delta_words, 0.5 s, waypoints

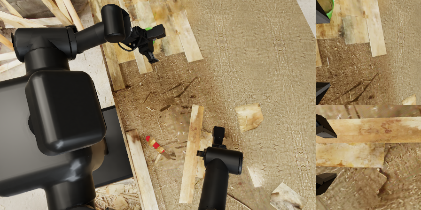R 243 1013 -44, 0 100 1, 99 0 -17, 72. L -6 923 461, 52 85 6, 11 0 -99, 107. Camera 1064, 0 98 20, 100 0 0

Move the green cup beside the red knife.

R right 0 tipaway 0 close 1 L left 41 down 31 away 131 tipnear 3 tipleft 29 close 6
